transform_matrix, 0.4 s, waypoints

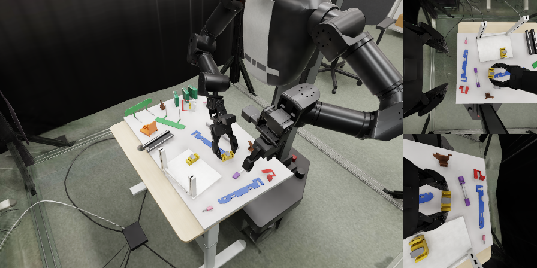R 247 54 47, 5 50 -86, 99 -13 -2, 62. L 279 257 203, 0 -14 -99, -100 0 0, 92. Camera 788 645 964, -40 -59 -70, -83 56 0
right matrix: 0.120 0.991 0.050 0.247 0.854 -0.129 0.504 0.054 0.507 -0.018 -0.862 0.047; gripper: 0.062
left matrix: -0.004 -1.000 0.001 0.279 -0.990 0.004 -0.138 0.257 0.138 -0.001 -0.990 0.203; gripper: 0.092

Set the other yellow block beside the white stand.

right matrix: -0.019 1.000 -0.011 0.312 0.866 0.022 0.499 0.049 0.499 0.000 -0.867 0.043; gripper: 0.021
left matrix: -0.004 -1.000 0.001 0.279 -0.990 0.004 -0.138 0.257 0.138 -0.001 -0.990 0.202
